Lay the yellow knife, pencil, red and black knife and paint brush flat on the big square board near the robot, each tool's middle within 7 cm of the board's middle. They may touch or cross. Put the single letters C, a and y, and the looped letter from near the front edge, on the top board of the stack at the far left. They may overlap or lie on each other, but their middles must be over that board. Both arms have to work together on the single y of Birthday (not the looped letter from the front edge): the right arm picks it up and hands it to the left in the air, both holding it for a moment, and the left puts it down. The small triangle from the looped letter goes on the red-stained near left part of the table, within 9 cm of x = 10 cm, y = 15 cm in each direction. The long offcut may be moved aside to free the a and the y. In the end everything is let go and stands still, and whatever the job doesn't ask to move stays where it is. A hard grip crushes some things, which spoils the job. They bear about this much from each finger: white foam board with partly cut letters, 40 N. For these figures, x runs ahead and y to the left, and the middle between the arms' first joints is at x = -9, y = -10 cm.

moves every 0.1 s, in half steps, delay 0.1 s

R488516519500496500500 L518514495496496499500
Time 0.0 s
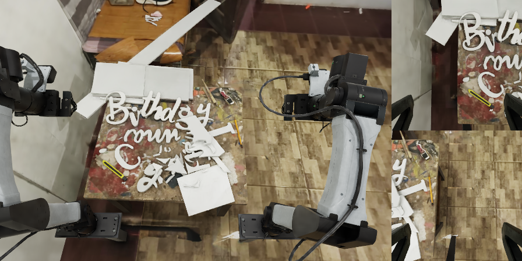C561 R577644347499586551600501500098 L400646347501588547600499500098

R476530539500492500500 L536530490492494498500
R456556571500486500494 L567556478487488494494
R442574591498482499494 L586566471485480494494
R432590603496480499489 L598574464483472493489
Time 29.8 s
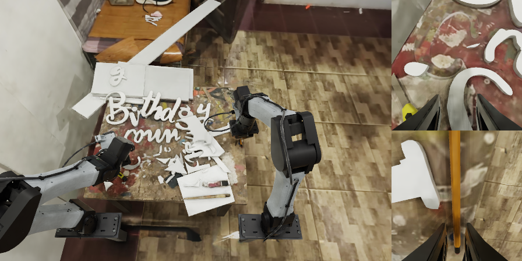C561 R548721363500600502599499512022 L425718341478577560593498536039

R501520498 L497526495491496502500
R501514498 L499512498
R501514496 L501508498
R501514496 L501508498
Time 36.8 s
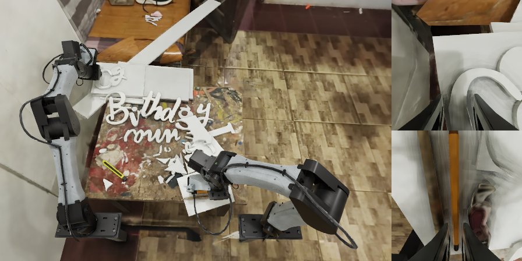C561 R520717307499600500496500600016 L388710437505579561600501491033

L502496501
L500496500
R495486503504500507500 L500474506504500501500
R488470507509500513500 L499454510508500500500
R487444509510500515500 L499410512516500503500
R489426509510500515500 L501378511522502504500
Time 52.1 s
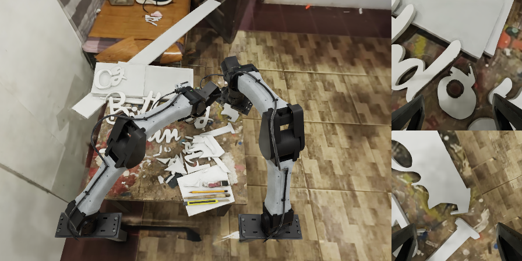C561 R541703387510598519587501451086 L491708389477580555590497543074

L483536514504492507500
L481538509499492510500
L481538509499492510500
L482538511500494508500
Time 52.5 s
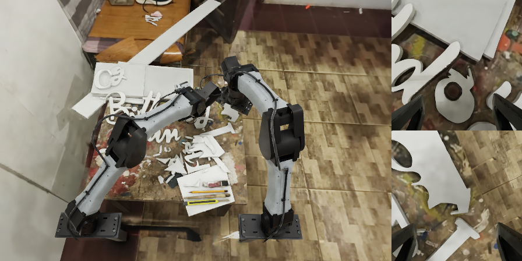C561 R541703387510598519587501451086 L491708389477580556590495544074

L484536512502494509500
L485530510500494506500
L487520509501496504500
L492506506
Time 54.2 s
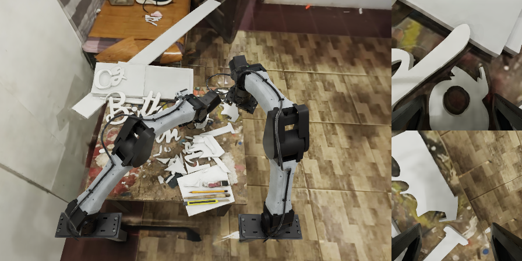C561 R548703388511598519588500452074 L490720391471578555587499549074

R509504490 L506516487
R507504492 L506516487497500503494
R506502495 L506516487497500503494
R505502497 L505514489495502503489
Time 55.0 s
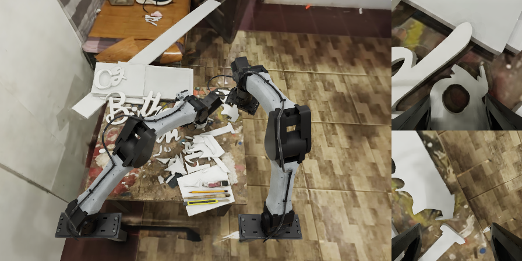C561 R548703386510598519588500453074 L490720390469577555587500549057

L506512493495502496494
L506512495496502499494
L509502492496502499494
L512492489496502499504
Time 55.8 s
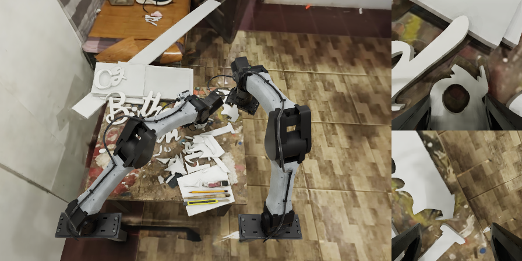C561 R548703386510598519588500453074 L492719388472580553588500548057

L494334527521500485500
L476292539523500486500
L434300568524510488500
L391330595524520490500
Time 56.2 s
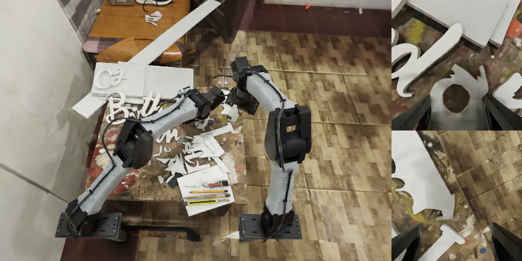C561 R548703386510598519588500453074 L494707389478581555589494545057

R484500499505500497500 L344384600513528504500
R468498497509496496500 L325430593506534516500
R444498492519494493500 L335456581500540521500
R416496488526490489500 L348458572501544519500
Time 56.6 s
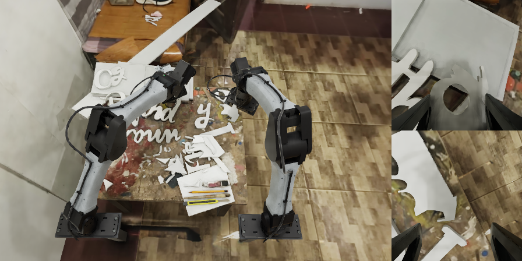C561 R546704387510596525589503454074 L469701407485580559593491535057

R393494481532488484500 L361444570504546516500
R390494478535490481500 L367432570508544515500
R394496479537492480500 L386426563511540514500
R397496480540494478500 L398430556511536512500
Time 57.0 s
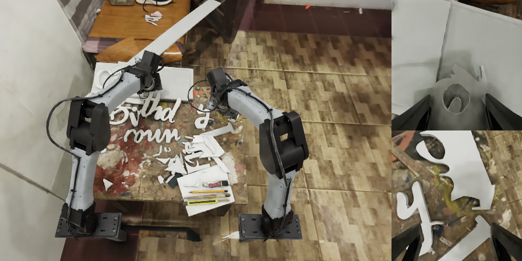C561 R525703385511589544594506465074 L447704418493582557598496518057

R411506484538496478500 L412438553512532510500
R421512485537496480500 L416446561514530508500
R447534489524502482500 L432472553514522508500
R468558489511504484500 L445506538510514509500
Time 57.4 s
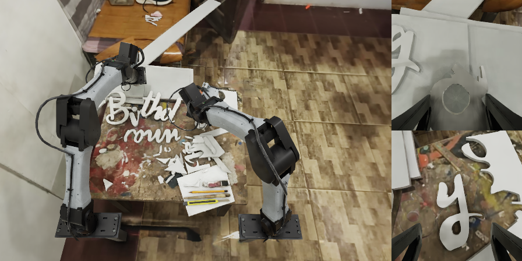C561 R509702383511577563596508473074 L434702425500581559600497504057

R487572494502506486500 L465518521508508509500
R496582491498506487500 L476520512506504508500
R499570489495504488500 L479516502504502507500
R496558491496502491500 L477512502504500507500
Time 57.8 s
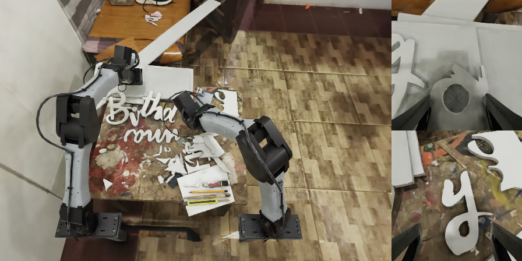C561 R508708383514575565596506471074 L433709428502580560600498499057

R496548491496502491500 L477498502504498507500
R497544489496502491500 L476486503504498507500
R497542489495502490500 L476480505507496506500
R495540490495502490500 L476478505507496506500
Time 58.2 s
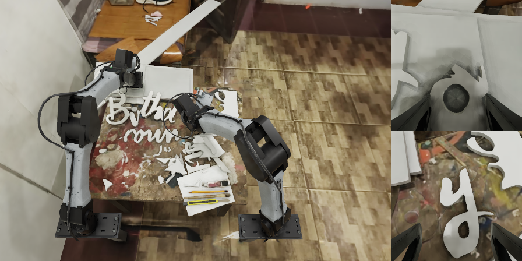C561 R508709384515575565595507471074 L433711428503580560600498499057

R495538490496500493500 L474478503505496506500
R495536490496500493500 L474478503504496507500
R496528493498500493500 L478478504505496506500
R499516496 L480478503505496506500
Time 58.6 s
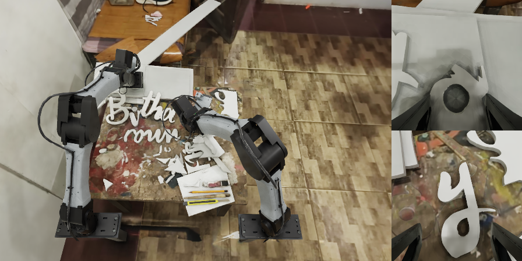C561 R508713382517575564596503471074 L432711428502580560600498498057

R500506500 L482478503505496504500
L489478503505498504500
L494474505
L501472504
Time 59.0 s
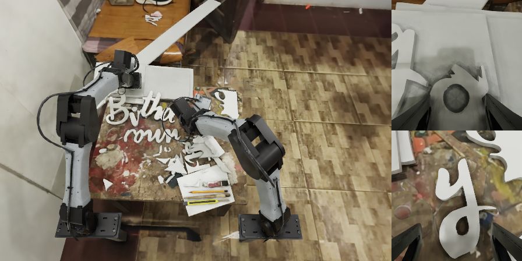C561 R508713382518575564596502470074 L430712427500581559600501499057

L501474504
L503478503
L503486503
hold
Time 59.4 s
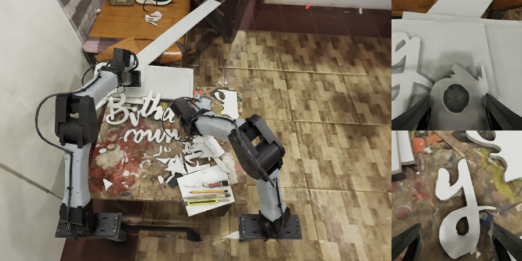C561 R508714382518575564596502470074 L430709428500579562600501500057

L502504499
L502504499
L502504499
L502504499
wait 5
R502514499498502499500 L500502500498500499514
R504530499497504497500 L500504500498500499512
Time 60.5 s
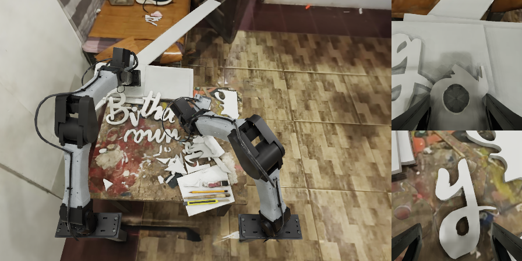C561 R508714382518575564596502470074 L430709428500579562600501500062

R505538497495504496500 L500502500500500500507
R504538499497504497500
R502530501498504499500
R504528501
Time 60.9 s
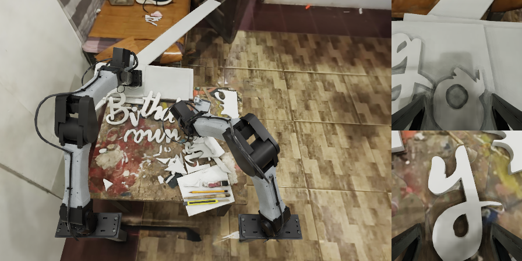C561 R508721382520576561595499469074 L430709428500579562600501500069

R504518501
R505516497
R508516494
R508516494495502496500
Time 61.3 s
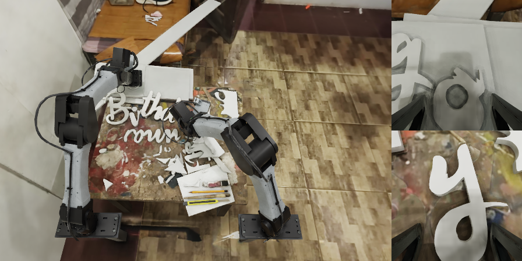C561 R508721383520576562595501469074 L430709428500579562600501500069

R508516494495502496494
R507514496497502497494
R506514495495502496489
R506514495495502496489
R503514497496500499489
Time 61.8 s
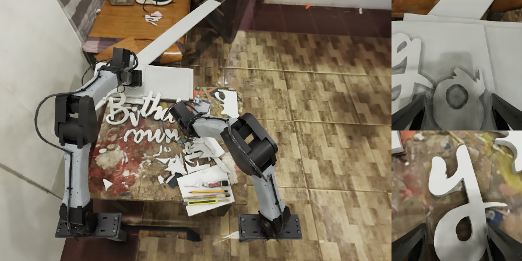C561 R508721383521575563595501468062 L430709428500579562600501500069

R506512495496500499489
R506514493494500498489
R507514492494500498489
R504512495494500498489
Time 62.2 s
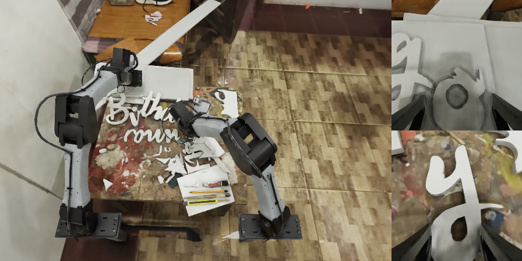C561 R508721383521575563595501467051 L430709428500579561600501500069

R506512495494500498494
R504512495496500499494
R500494500499498502494 L501480504502500499500
R496476505503498505504 L502460509507500498500
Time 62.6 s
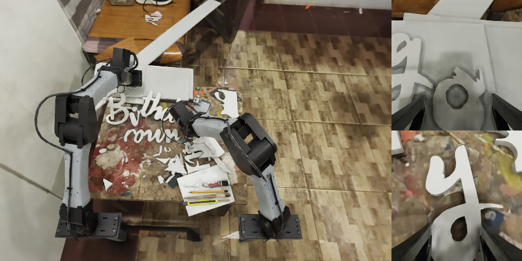C561 R508721383521575563594501467051 L430709428500579561600501500069

R493438510507498510500 L503416511516500496500
R490400514514498517500 L503372511522500496500
R480374513514498517500 L512342495524506495500
R468354516516500517500 L518330480523510494500
R458364521518478516500 L527366456518536495500
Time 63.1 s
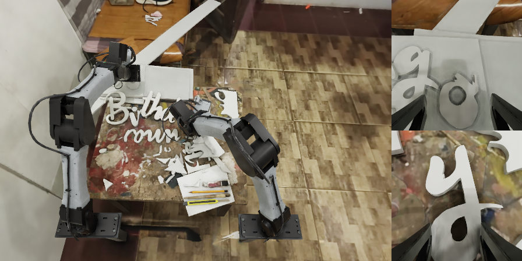C561 R508717381522576561595499468051 L430696428501575566600500499069

R455380520520454516500 L537416436511560497500
R458400509514432510500 L550466421506580500500
R470424495507420498500 L551490417504588501500
R471440494506414495500 L554492414506592500500
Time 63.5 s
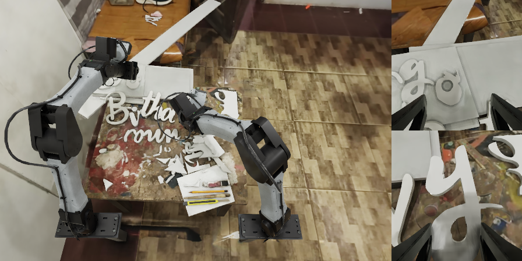C561 R501705384503574568599507488051 L434683418519571568597499474069

R473444494506412493500 L559482411509596496500
R469442493507410496500 L560474409512598495505
R463436491509408498500 L560472407514598494505
R459434490510406501500 L560474407516598494500
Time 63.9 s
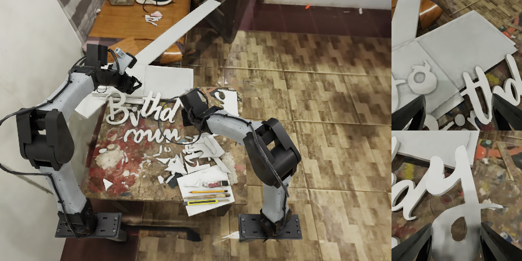C561 R497705383476577559594504532051 L441684403550571549572497431074

R457432490512406501500 L559474405517598492500
R455428491513404504500 L558470409519598491500
R448416499516404509500 L558462423527596487500
R447420503518404509500 L568470445529584486500
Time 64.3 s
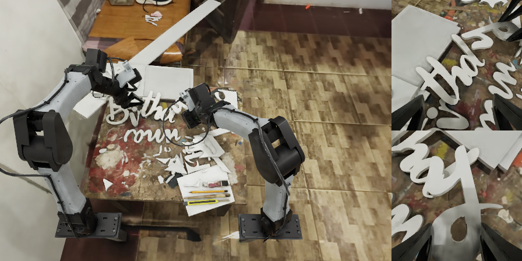C561 R494704380459580544576504565051 L447684387566572523539494408074

R450436500516404509500 L579496452525574486500
R451446496514404508500 L589520468516550488500
R452442499518406511500 L591526481511530491500
R453442505521422514500 L565530490503514490500
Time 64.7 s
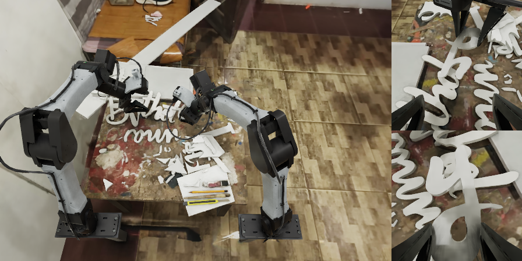C561 R487702378445582514536508593051 L460683381573567509505508400074

R455446506522438517500 L540536485492506493500
R467450507520460516500 L519526491489502495500
R477454508516476515500 L513518491489502495500
R485454508513486514500 L512514493489502495500
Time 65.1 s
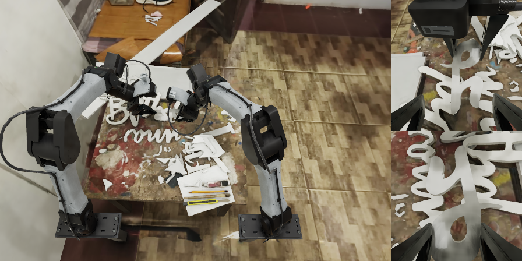C561 R483701377440580505514505599051 L463686380574567508503508400074

R489454509511490514500 L514514494489502495500
R491456510509492511500 L514514494489502495500
R491458510509494511500 L514514494489502495500
R491464508507496510500 L512510495491502495500
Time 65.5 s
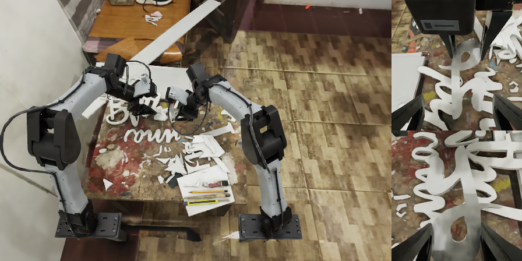C561 R482699377439579504511504599051 L464687380574567507503507400074

R496476505505498506500 L507502496495500496500
R498478506505500506500 L504496499
R500480506 L502494501
R503486505 L502496501
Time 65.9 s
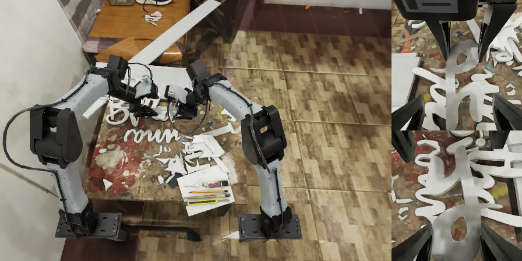C561 R481697378436577504509503600051 L465688379575566504503503400074

R503488503
R502488501
R500488500
R501490498
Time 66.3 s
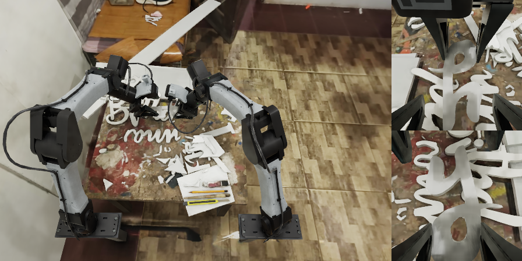C561 R481697378436577504510502600051 L465688379575566504503503400074

R501490498
R501494498
hold
R501504498
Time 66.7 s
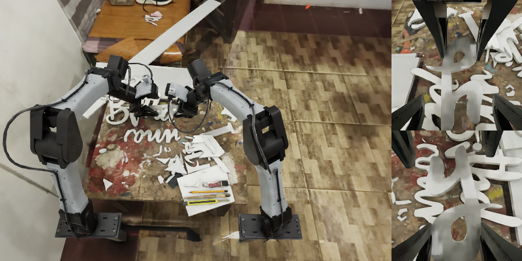C561 R481695378435576505510501600051 L465688379575566504503503400074

R501506498
R501506498
R501506498
R502506499
R502506499
R501506498
R501506498 L499512498498502501500
R502506499 L499528496493502502500
R501506498 L499540498491504502500
R501506498 L499552496491506504500
R501506498 L499546496491506504500
R501506498 L499530496495504503500
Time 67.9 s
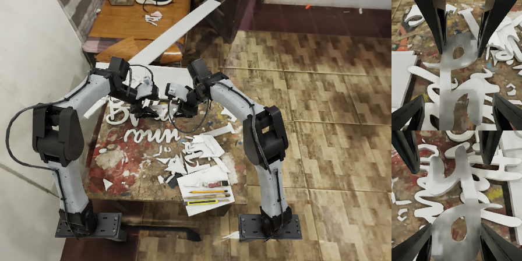C561 R481694378435576506510501600051 L465692379575566502502501400074

R501504498 L499518498
L499516498
L499516498498502501494
L499516498498502501494
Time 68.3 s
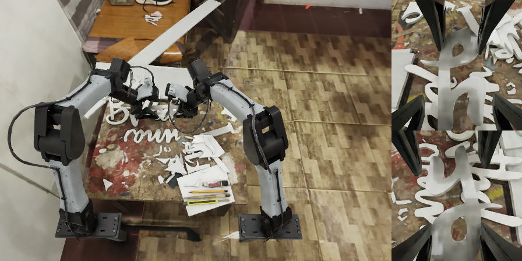C561 R481695378435576505510501600051 L465693379575566501502500400071

L499516498498502501489
L499514498498502501489
L499508498498502501489
L499504498498500499489
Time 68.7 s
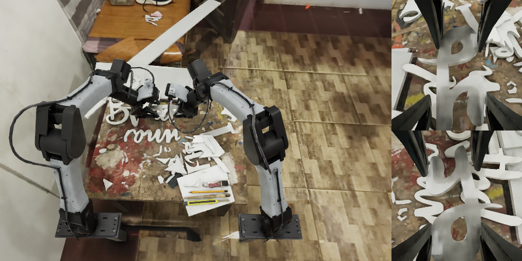C561 R481695378436576506510501599051 L465694379575567500501499400055

L498502501500500500489
L498500501500500500489
L499500502500500500489
L499500502500500500494
